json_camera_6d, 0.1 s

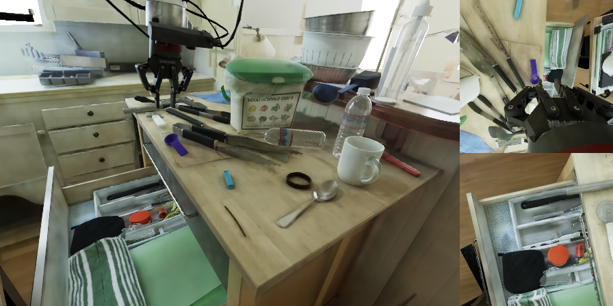R -168 -129 584, -14 90 41, -85 11 -52, 36. Camera 312, 4 -88 -48
{"arm": {"position": [-0.168, -0.129, 0.584], "rotation": [0.516, 0.421, -0.746, -0.845, 0.112, -0.522], "gripper": 0.036}}

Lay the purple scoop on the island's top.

{"arm": {"position": [-0.167, -0.133, 0.584], "rotation": [0.517, 0.419, -0.746, -0.845, 0.112, -0.523], "gripper": 0.036}}
